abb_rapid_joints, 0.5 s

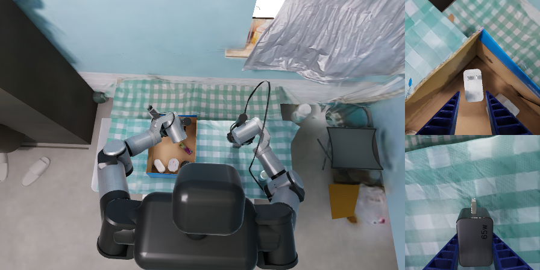R joints -38 -28 30 -81 -34 83 -52, 409 -181 57, 19 4 -98, -9 -99 -6, 41. L joints -59 33 -66 -74 34 81 -16, 463 208 82, 33 36 -88, 72 -70 -2, 40. Camera 27 -12 1341, 30 1 -95, 3 -100 0
T_ROB_R: MoveAbsJ [-37.5,-27.5,29.6,-80.7,-34.4,83.1,-51.9], vmax, fine, tool0;
T_ROB_R: g_MoveTo 40.7;
T_ROB_L: MoveAbsJ [-58.7,33.3,-65.8,-74.1,34.3,81.5,-15.8], vmax, fine, tool0;
T_ROB_L: g_MoveTo 40.1;

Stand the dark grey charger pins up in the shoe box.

T_ROB_R: MoveAbsJ [-31.2,-32.4,26.2,-97.5,-44.5,78.7,-63.4], vmax, fine, tool0;
T_ROB_R: g_MoveTo 0.0;
T_ROB_L: MoveAbsJ [-61.1,44.4,-59.5,-88.8,51.2,82.9,2.7], vmax, fine, tool0;
T_ROB_L: g_MoveTo 39.9;
